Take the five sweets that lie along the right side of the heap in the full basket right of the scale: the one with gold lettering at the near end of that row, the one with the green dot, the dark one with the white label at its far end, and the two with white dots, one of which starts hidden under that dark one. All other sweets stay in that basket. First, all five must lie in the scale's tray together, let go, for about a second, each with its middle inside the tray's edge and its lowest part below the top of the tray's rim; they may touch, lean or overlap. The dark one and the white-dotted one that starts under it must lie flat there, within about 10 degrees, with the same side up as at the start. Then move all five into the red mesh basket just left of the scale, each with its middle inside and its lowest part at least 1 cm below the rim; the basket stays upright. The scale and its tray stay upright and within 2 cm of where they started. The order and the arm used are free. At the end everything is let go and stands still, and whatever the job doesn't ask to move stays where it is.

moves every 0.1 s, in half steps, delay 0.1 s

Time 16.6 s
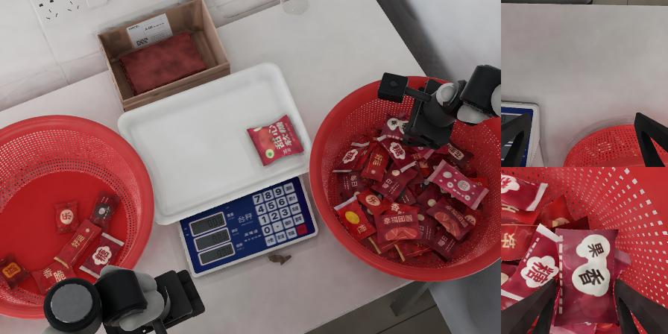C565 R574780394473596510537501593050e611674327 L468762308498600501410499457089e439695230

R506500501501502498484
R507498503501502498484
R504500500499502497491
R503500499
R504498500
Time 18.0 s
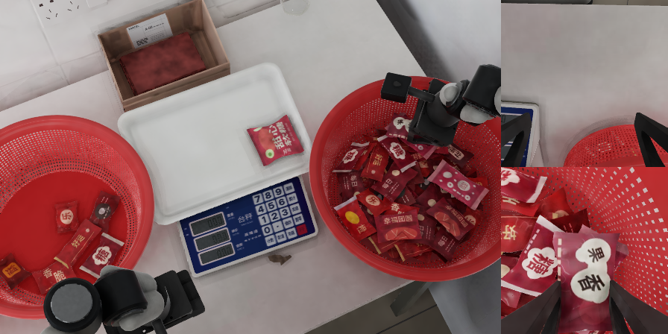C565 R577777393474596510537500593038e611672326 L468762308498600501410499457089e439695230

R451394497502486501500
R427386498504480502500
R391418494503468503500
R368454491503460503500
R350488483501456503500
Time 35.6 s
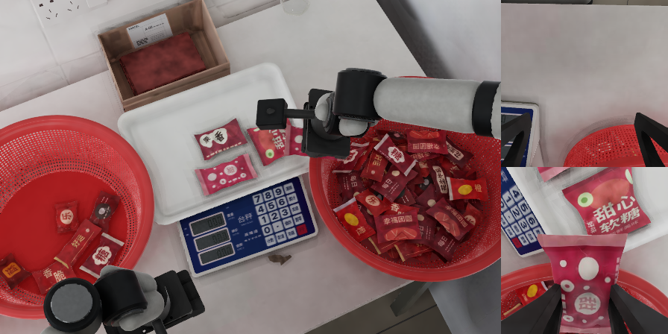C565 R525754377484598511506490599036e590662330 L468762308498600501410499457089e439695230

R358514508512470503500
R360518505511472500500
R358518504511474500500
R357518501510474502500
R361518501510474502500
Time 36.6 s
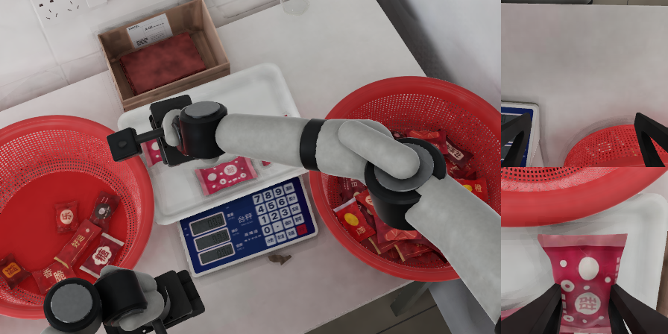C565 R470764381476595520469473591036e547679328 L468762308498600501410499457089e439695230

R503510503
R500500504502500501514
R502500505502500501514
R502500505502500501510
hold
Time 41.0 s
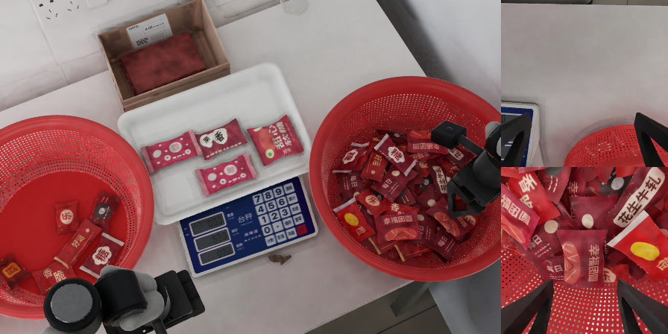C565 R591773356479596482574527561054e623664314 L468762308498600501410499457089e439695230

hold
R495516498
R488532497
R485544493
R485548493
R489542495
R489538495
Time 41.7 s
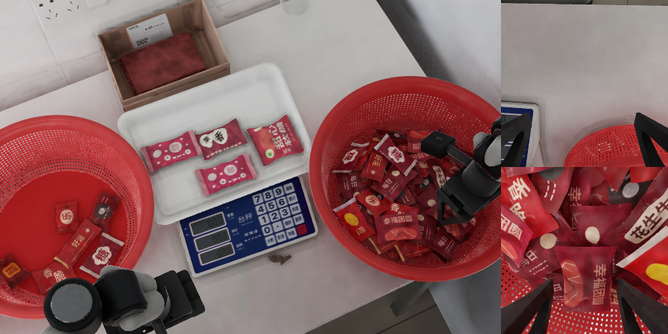C565 R588780355479596482574528561054e622668317 L468762308498600501410499457089e439695230

R494520499
R497508501
R497506501500498500478
R497506501500498500478
R495504498500500500487
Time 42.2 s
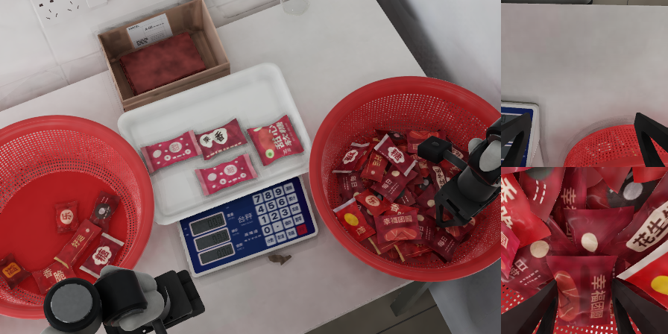C565 R588784355480596482574527561041e621670319 L468762308498600501410499457089e439695230

R493502497499500502495
R493502497499500502495
R495502498499498502495
R495502498499498502505
R495502498
R495500498
R495502498
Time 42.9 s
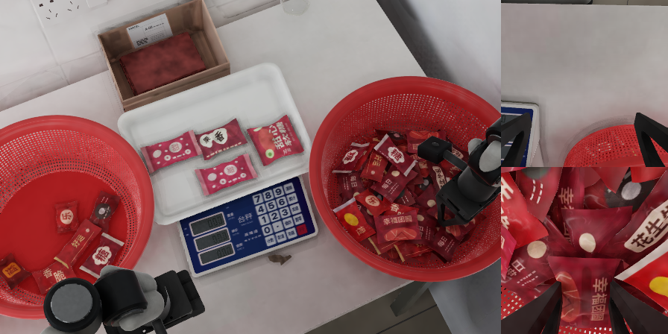C565 R588785355480596482574527561037e620670319 L468762308498600501410499457089e439695230

R495502498
R495502498
R495502498
R495500498
R493480501
R493462506502498501500
R458442510505486502500
R434434514511480500500
R408432515514472502500
R389430518517466501500
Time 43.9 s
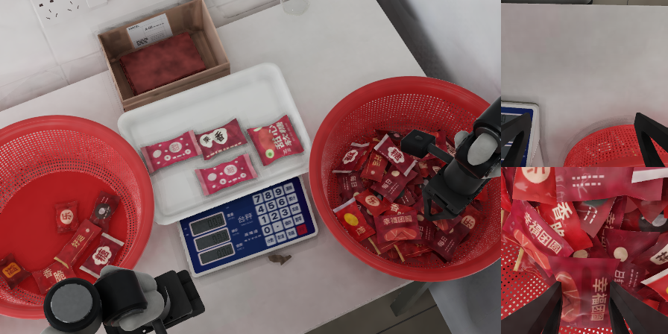C565 R580777355479596482569528567037e620667318 L468762308498600501410499457089e439695230

R384428518517466501500
R384428518517466501500
R385434516517464501500
R383440515518460499500
R378456513521456498500
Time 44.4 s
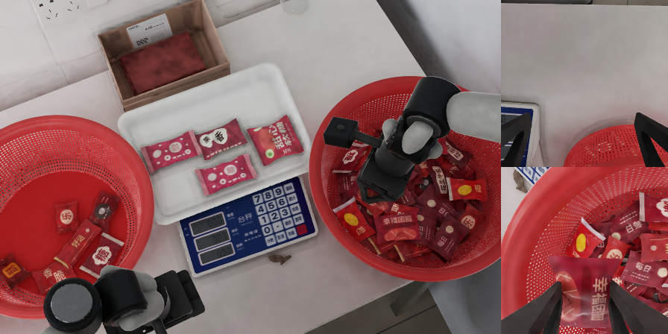C565 R548760359480597489542518589037e609663324 L468762308498600501410499457089e439695230

R372468512521452498500
R370486511519452497500
R371496514519454497500
R370504511517458497500
R366508510515462496500
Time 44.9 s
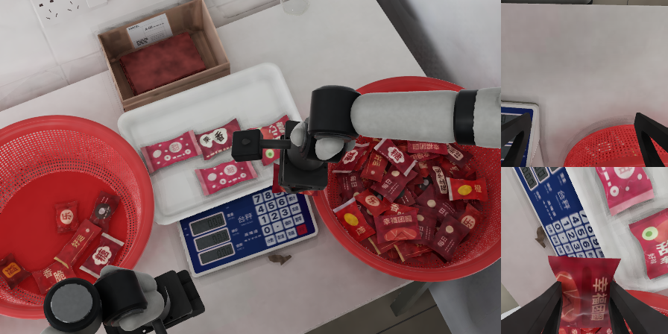C565 R516756362484599498503502600037e587665331 L468762308498600501410499457089e439695230

R363510511514466498500
R361514505512468499500
R369516504510470498500
R370514505510470498500
R398524502508476497500
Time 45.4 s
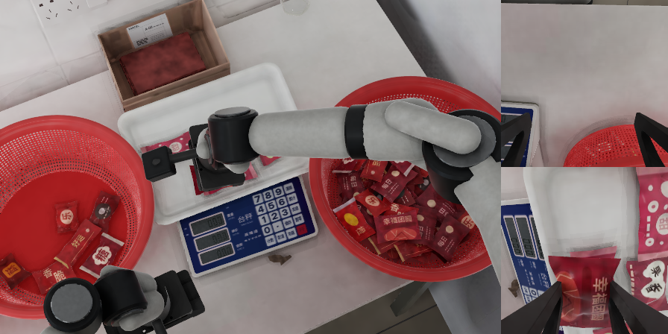C565 R484759365486599505475492596037e560671331 L468762308498600501410499457089e439695230

R424538498505482498500
R462544496503492499500
R492542503
R506524507
R506506511
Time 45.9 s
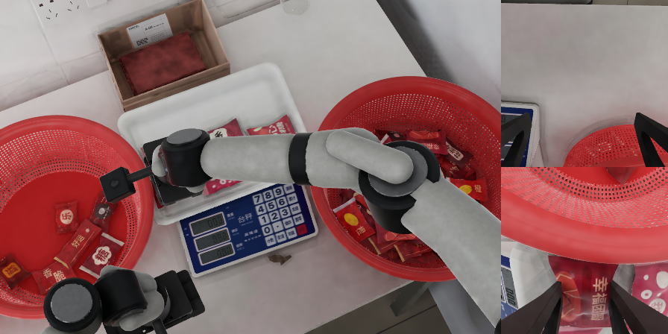C565 R470768363487599505465491593037e545678326 L468762308498600501410499457089e439695230

R503498512504500500514
R503496512504500500514
R503496512503500499510
R505498509
R504498506
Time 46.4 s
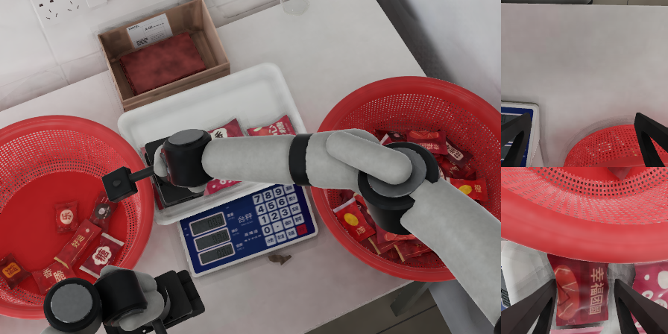C565 R471769365487599506465490593049e545679327 L468762308498600501410499457089e439695230

hold
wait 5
R501476498
R503454499
R540436503501502498500
R583434505498504495500 Le498480504
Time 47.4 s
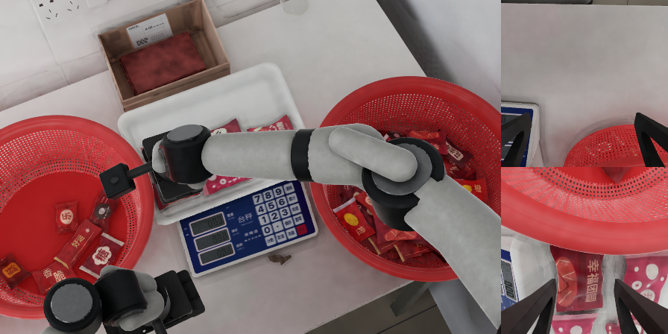C565 R471763363486599506463490592049e548674327 L468762308498600501410499457089e439695230

R622450516498506490500 Le498476504
R637462522500506489500 L494496504
R639470512498504490500 L491498505
R633470507497504492500
R630466508497504492500 L506492520504488500467
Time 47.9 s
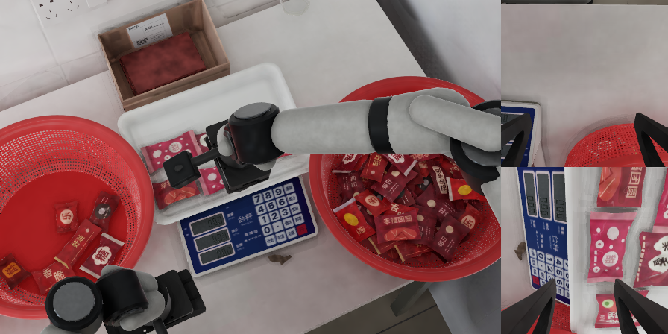C565 R500753364494600503463495593049e569660329 L468761308498600501409499458089e439693231

R632468505497504492500 L515480544510478498467e500488515
R629474501498504495500 L527464585516460498480e501506536
R629476501497504497500 L536454615521448498500
R631484498498506499536 L540464630513438501500
R632486498500506500536 L550484628503436499500
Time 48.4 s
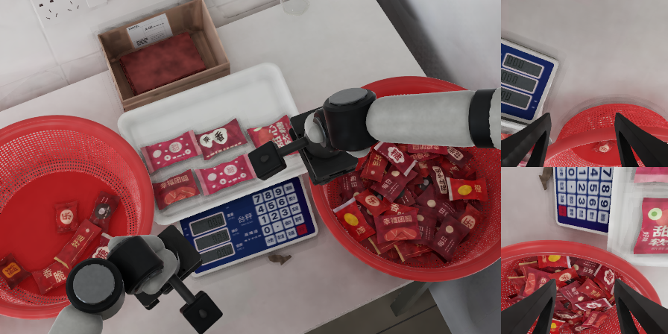C565 R533748363500600499465501594056e591649322 L471755326496599510430504429055e440696239

R629490497502506501523 L559498632496434498500e546558641
R624490497502506501505 L561496637496434500500e553500655
R605492495 L555488641499436508500
R591492497502506501500 L550480646500434511500
R563492498 L559486636500436511500e612444656
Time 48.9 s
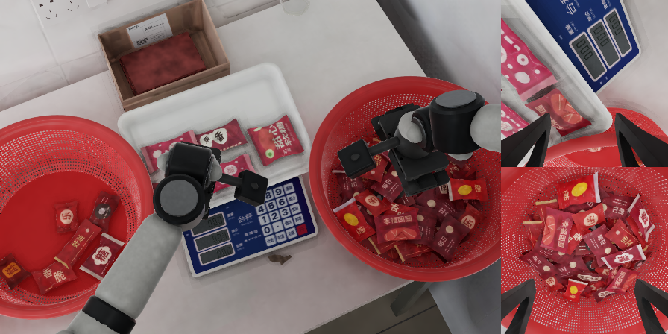C565 R563747362501600500469500595084e610644309 L481758358490600500487499401055e453705271

R543494497 L560490630500438511500
R519496497 L553500612502452510500
R505498498 L545516590503462508500
L528530554502478505500e605468554
Re511508500 L515532531503490503500e569470531
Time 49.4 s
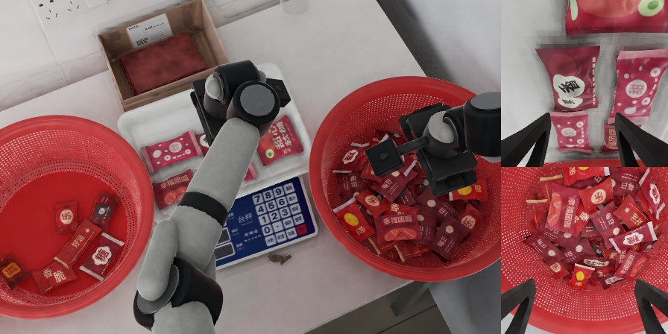C565 R571746361500600500470500595084e615644304 L489761385485599493534499406055e482698300

Re511508500 L507512514
L505496509
L501492507
L501492507
L501492507
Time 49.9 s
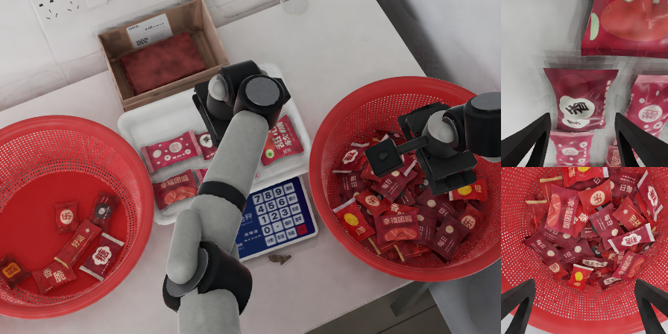C565 R570745362500600501469499595084e616644304 L490765386485598491539498408055e490695304

L501492507
L501492507
L500496504
hold
hold
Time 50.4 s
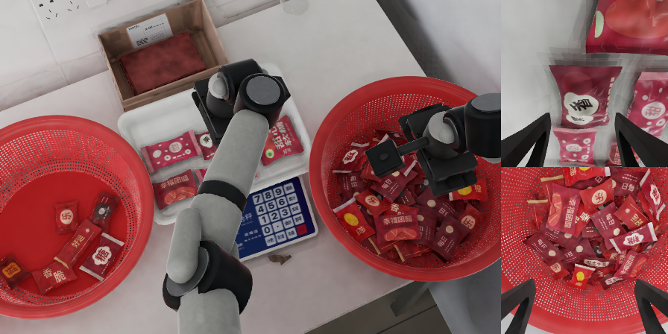C565 R571746361500600500469500595084e616644304 L489765387484598493538499407055e490695304

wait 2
L504512500501502498500
L506524501502502495500
L510534498501500494500
L511536496500498491500e512502503
L508522497e509494504
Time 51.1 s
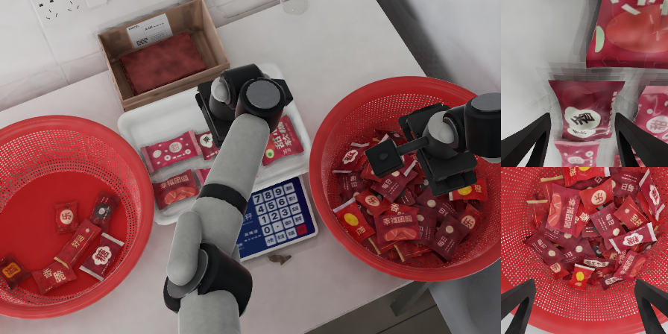C565 R571746361500600501469500595084e616644304 L491768388485599495536501407055e490696304

L502508496
L500500500498500499480
L501502498498500499480
L501502498498498499489
hold
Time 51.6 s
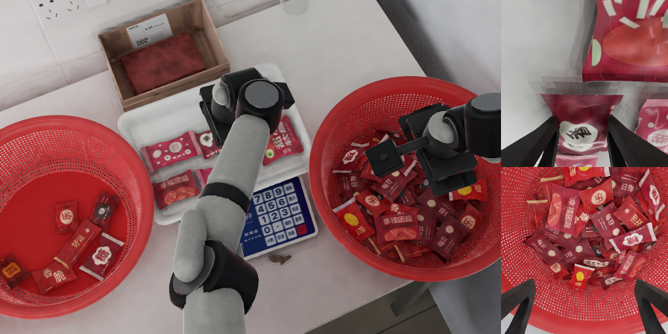C565 R571746361500600501469500595084e616644304 L492770387487599495535500407039e492696304

hold
hold
L499500497500500500506
hold
hold
hold
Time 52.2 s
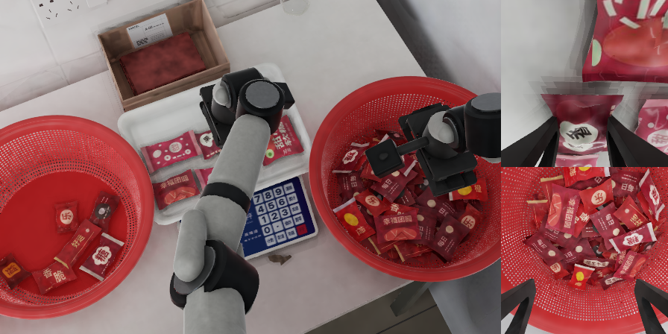C565 R571746361500600501469500595084e616644304 L492770387486599495536500407038e492695304

hold
L495480496501498498500
L492458494
L456448471504498491500
L424450450507498485500
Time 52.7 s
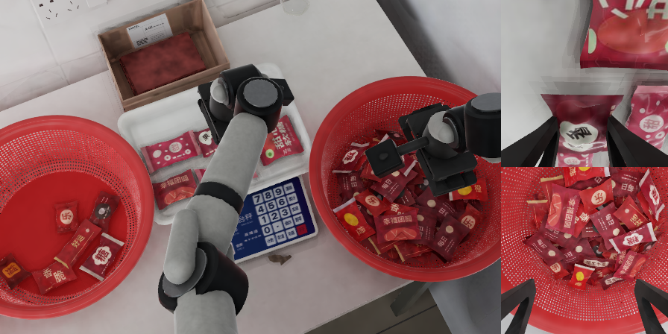C565 R571746361500600501469500595084e616644304 L492765387489599496536500407038e486694301

L381464424503494484500e360472417
L364470417503490484500e371466407
L371472422508492482500
L383472428512496479500
L387498425510496478500
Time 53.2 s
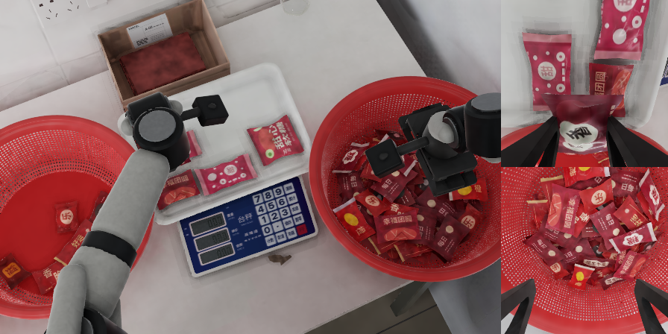C565 R571746361500600501469500595084e616644304 L467754370507600503539500408038e457689281

L387524416507494479500
L392556418505494480500
L402572425504496482500
L419588437503498484500
L428598441504496486500
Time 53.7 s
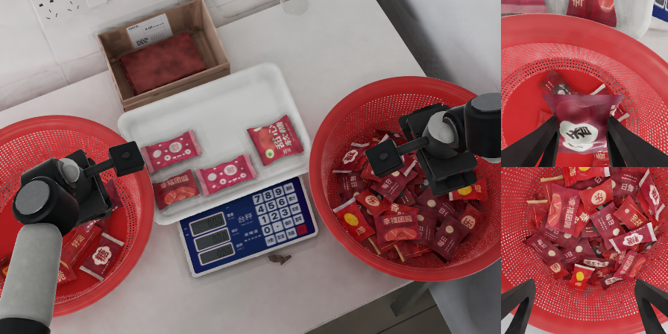C565 R571746361500600501469500595084e616644304 L443762353524597510541500409038e444692260

L451596458501496492500
L471588472501498494500
L493566492
L503548503
L502526505
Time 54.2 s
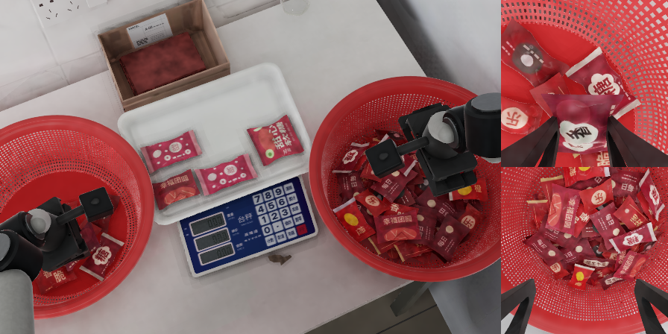C565 R571746361500600501469500595084e616644304 L433781344529595511543497410038e443701256

L499508506
L497502503501500503518
L497502501501500503518
L499502502502500501513
L497502501
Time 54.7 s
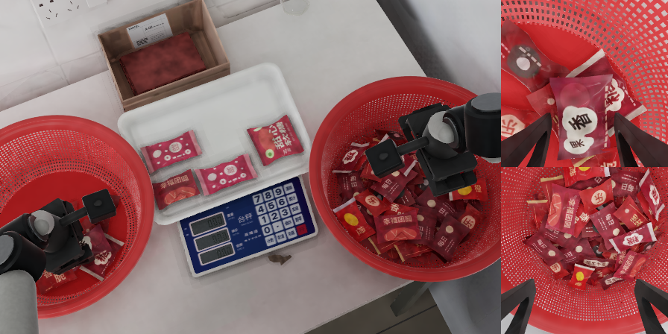C565 R571746361500600501469500595084e616644304 L434783345529595512542498409055e444702257

hold
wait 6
L501476503
L505452504499502502500
L524416524497502507500
L546394545494502513500
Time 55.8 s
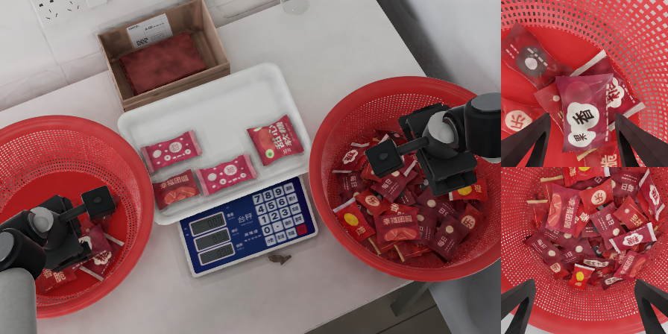C565 R571746361500600501469500595084e616644304 L433779346527596512543499410056e444700258

L567388565493504515500
L577394572493508516500
L587424579489508524500
L597448588489508528500
L609484593489508524500
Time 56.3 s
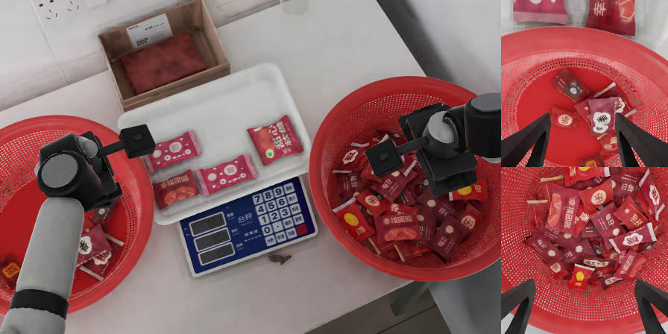C565 R571746361500600501469500595084e616644304 L448756362509599505541500409056e449690270

L606508592488506521500
L590526573490504517500
L583532559492504512500
L555532534494502504500
L530534511e540500527
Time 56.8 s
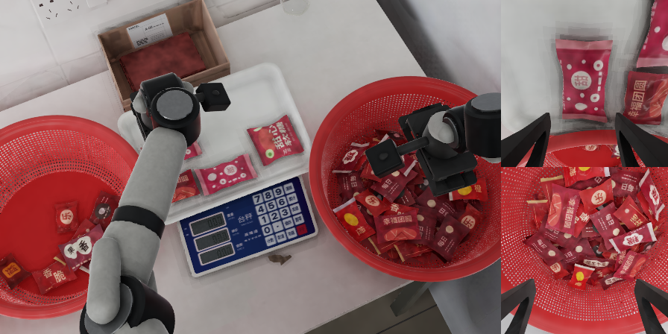C565 R571746361500600501469500595084e616644304 L469760381493600498537501407056e469691293

L509522500e517494510
L503510497
L504496502
L504496502
hold
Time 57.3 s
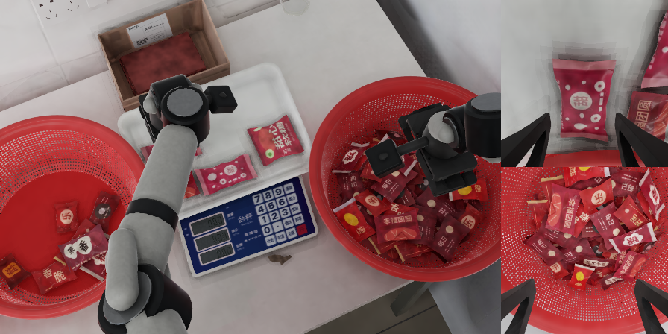C565 R571746361500600501469500595084e616644304 L470764382493600497538499407056e473691296

hold
hold
hold
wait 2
L500514500
L501530498
